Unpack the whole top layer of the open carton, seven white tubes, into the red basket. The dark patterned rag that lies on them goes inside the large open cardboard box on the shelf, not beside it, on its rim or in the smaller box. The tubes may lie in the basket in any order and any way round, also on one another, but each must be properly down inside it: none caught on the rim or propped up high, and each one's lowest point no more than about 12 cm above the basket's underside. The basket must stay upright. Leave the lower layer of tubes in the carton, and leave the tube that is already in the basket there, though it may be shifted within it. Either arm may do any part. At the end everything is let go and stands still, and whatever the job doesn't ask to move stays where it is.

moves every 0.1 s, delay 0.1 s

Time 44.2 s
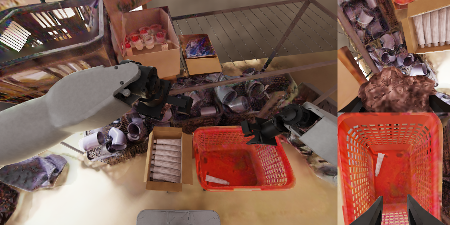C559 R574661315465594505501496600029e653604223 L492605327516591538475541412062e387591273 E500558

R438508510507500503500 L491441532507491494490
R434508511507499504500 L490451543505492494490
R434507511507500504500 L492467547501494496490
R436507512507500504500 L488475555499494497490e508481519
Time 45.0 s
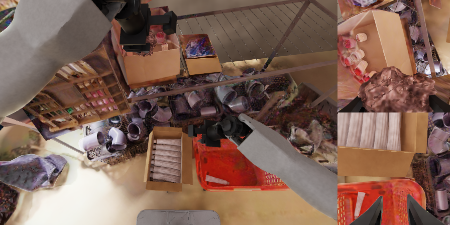C559 R526670322460589522502477597029e625629234 L480580367516589542495544410062e393578286 E500558

R441512506502500502500e449527508 L489500560496497500490e518482522
R448514503 L491498552497498500490e515479520
R454513500 L489493547498498500490
R470507503 L492492536
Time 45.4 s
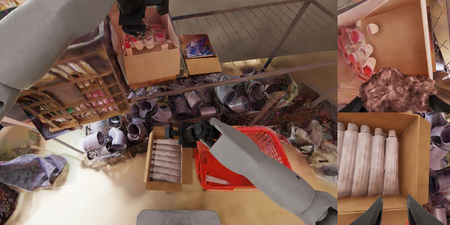C559 R505676323458588522502476597029e609637237 L475582388513592537498538408062e400574293 E500558

R481503505e478509499 L498497526499499499490
R492501505e487506497 L502500512e505491506
R496501501 L504500505e500492503
R497503495 L502496501
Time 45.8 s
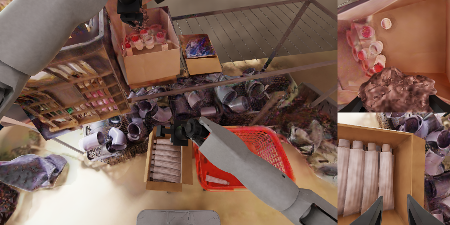C559 R501676326459588525503474596029e602639238 L475583394514593535498536407062e403571296 E500558

R499502496 L498495502
R499501497 L499498501
R499501498
R499502498
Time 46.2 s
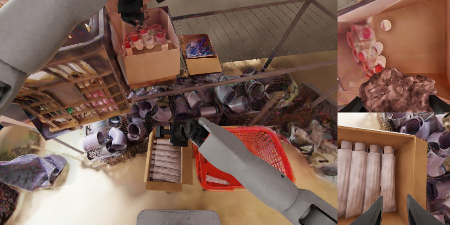C559 R501676326459588525503474597029e602640238 L475581394514592536499537407062e403570297 E500558

R500501498
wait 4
R495506501 L500509504498501500490
R490512503501500499500 L501519507497501500490
R485518505 L503532512494501500490
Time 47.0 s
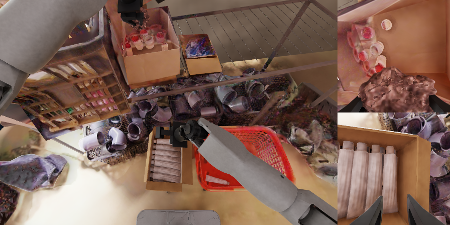C559 R500679325459588524503475597029e600640238 L474582396514592536499537407062e404571297 E500558

R481518506501501498500 L508542513492502500490e516504508
R484518507e473509496 L510551511491502500490e516507507
R487518506e475509493 L507549509493501500490
R492514504 L505545507496501500490
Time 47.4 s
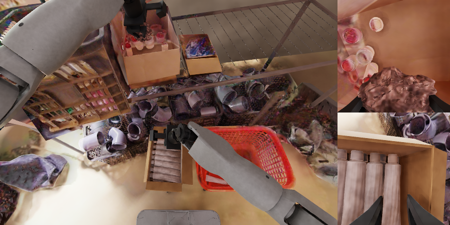C559 R494686328461589525503474596029e594642238 L475600401514596526497527404062e409574299 E500558

R496514498 L504551501495501500490
R501508500 L504552497495501500490
R501502502 L504553496495500500490
R500499503e492503495 L504541497497500500490
